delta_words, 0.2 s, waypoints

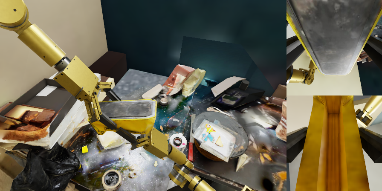R -76 433 369, -71 -70 6, -7 -1 -100, 78. L -81 420 371, 56 83 -4, 8 -1 100, 89. Camera 879, 0 66 75, 100 0 0

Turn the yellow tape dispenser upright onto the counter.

R right 8 up 6 away 3 cw 2 tipleft 1 close 18 L left 7 up 3 away 4 tipnear 1 cw 1 tipright 8 open 2
